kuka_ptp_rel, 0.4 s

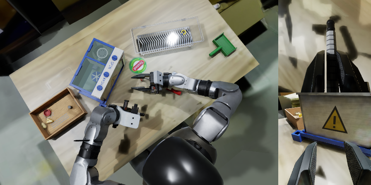R joints 3 -52 26 -6 44 -27 19, 267 -121 76, 75 66 -3, 66 -75 -1, 35. L joints -73 38 -67 -3 -7 -4 -75, 198 -26 58, -31 -41 -86, -45 86 -25, 13. Camera 149 -13 835, 10 -12 -99, -76 -65 0

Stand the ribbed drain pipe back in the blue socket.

R: GRIP(36.0)
L: PTP_REL {A1 -4.58, A2 3.16, A3 -1.72, A4 -4.59, A5 8.44, A6 -4.98, A7 0.96}
L: GRIP(0.0)
